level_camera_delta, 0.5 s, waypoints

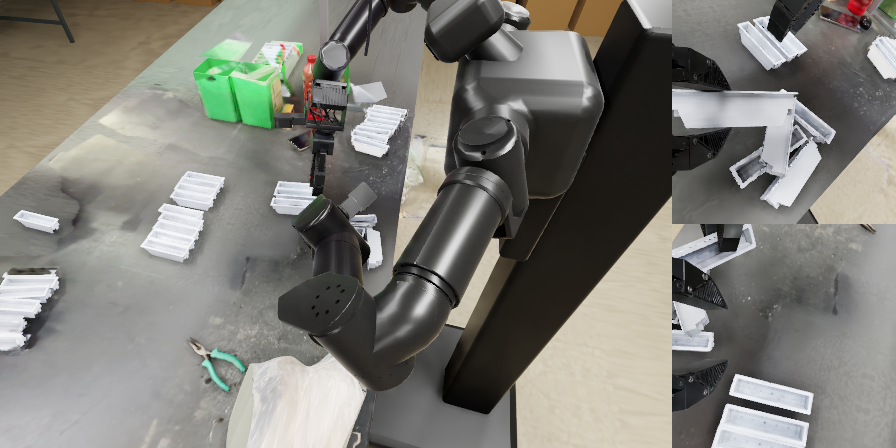R -59 742 821, -14 94 -30, -14 29 95, 55. L -26 767 669, -3 80 60, 67 46 -58, 39. Camera 893, 0 73 68, 100 0 0

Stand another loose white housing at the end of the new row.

R546420453473474499501 L511433529530516526493
